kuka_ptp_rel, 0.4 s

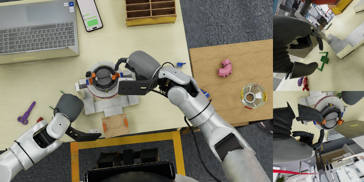R joints -27 -12 36 -87 29 24 3, 403 -16 251, -1 80 -60, 99 8 10, 27, tips 68 94 117, 66 121 143, 46 91 76, 21 106 83, 1 113 79. L joints -26 23 -66 -82 -69 -22 18, 330 168 55, 19 29 -94, -86 52 -1, 39, tips 60 -102 107, 57 -141 125, 32 -104 59, 13 -114 66, -8 -116 61. Camera 140 -43 1233, 20 -2 -98, -12 -99 0

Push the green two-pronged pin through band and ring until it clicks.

R: GRIP(30.3)
L: PTP_REL {A1 -0.39, A2 -0.11, A3 -0.83, A4 0.92, A5 -1.05, A6 0.94, A7 -0.42}
L: GRIP(42.1)
